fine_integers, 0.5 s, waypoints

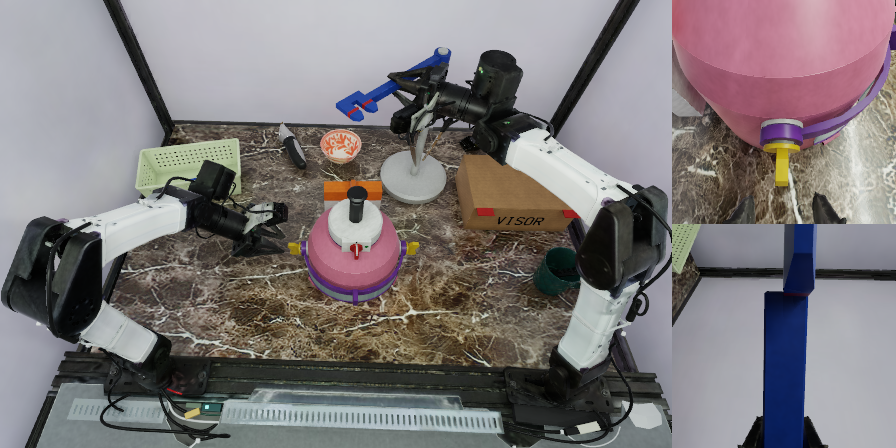R 465 -53 376, 45 89 -2, 1 2 100, 18. L 256 174 117, 4 -77 -63, -100 -5 1, 33. Camera -198 36 863, 56 2 -83, 4 -100 0
46489,-5299,37599,4762,19832,19421,1822,25591,17404,11685,17455,-16493,8204,3337

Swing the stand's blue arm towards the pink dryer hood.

44438,-9574,37999,1900,21808,21334,388,25593,17399,11699,17495,-16422,8138,3450
